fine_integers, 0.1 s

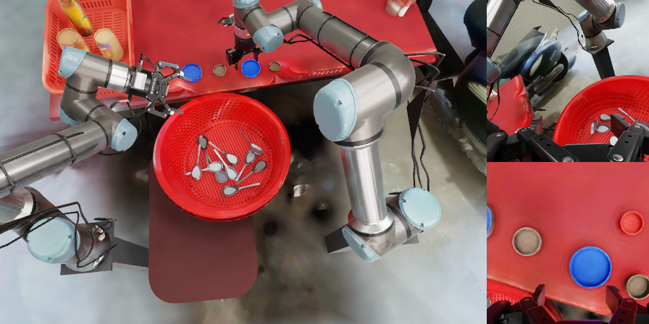R 611 -74 81, 0 -1 -100, 36 -93 0, 78. L 364 117 284, -6 -84 -55, -83 34 -43, 88. Camera -151 -7 1116, 34 -2 -94, -9 -100 -1
61134,-7428,8120,30843,5700,-42,7794,36362,11679,28443,11022,-21287,11078,8760

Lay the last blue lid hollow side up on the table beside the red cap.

58854,-8960,13602,30839,5703,-52,8734,36378,11686,28446,11022,-21286,11070,8760
